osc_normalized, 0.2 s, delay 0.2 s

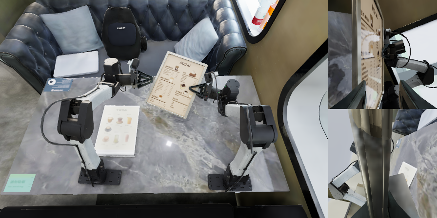R 401 -121 200, 22 98 1, 31 -6 -95, 8. L 422 86 236, 10 -99 -8, -36 -11 93, 42. Camera -120 -12 900, 50 3 -87, 4 -100 -1

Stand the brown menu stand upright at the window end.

[-0.005, -0.143, 0.004, -0.037, -0.078, -0.096, 0.99, -0.110, -0.016, -0.047, 0.126, -0.057, -0.026, 0.26]
